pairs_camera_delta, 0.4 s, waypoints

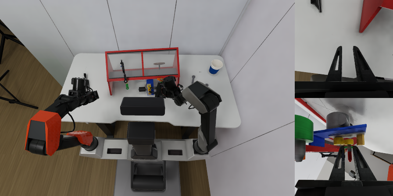R 21 -51 960, -71 -16 69, -21 98 1, 15. L -311 -12 891, 3 -16 99, 97 -25 -7, 21. Camera 892, -2 -48 -87

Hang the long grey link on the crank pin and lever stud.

R: position x=+22 y=+6 z=-16 rotation rx=+0.1 ry=+0.9 rz=-0.5 grip=-1 | L: position x=+0 y=+0 z=+0 grip=-1
